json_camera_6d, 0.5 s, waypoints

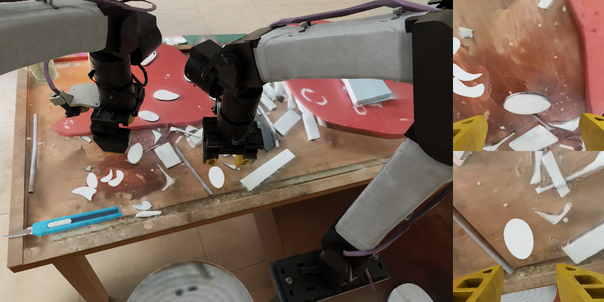R -1 19 616, -15 60 78, 99 2 17, 40. L -200 -36 619, -15 60 79, 6 -79 61, 70. Camera 558, 15 -59 -79
{"right": {"position": [-0.001, 0.019, 0.616], "rotation": [-0.089, -0.797, 0.598, 0.985, 0.017, 0.170], "gripper": 0.040}, "left": {"position": [-0.200, -0.036, 0.619], "rotation": [-0.987, -0.134, -0.083, 0.056, -0.789, 0.611], "gripper": 0.070}}

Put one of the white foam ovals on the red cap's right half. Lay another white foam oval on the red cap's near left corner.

{"right": {"position": [-0.018, 0.039, 0.650], "rotation": [-0.054, -0.795, 0.604, 0.988, 0.046, 0.148], "gripper": 0.040}, "left": {"position": [-0.186, -0.007, 0.649], "rotation": [-0.987, -0.136, -0.085, 0.056, -0.791, 0.609], "gripper": 0.069}}
